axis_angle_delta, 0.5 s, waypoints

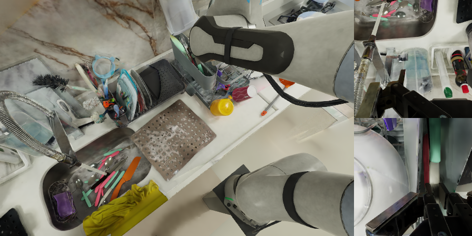R 521 -420 518, 40 -1 -91, 0 100 -1, 16. L 346 352 594, 48 2 -88, 2 100 3, 88. Camera 131 -47 1014, 36 -26 -90, -58 -81 0

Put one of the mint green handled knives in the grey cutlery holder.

right position: 0.2 0.1 -0.1; rotation: 0.30 0.51 -0.81 0.7; gripper: 2.9
